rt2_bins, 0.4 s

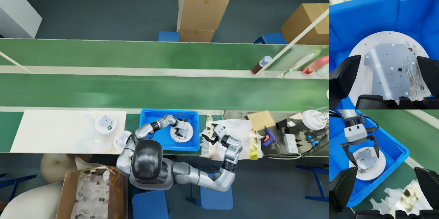R 226 -303 228, 54 60 -59, 73 -68 -2, 82. L 244 -184 76, -25 -68 -69, -94 34 0, 81. Camera 50 -43 1041, 33 0 -94, 6 -100 2

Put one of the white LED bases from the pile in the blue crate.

0 128 128 128 128 128 128 0 131 173 161 159 119 114 0
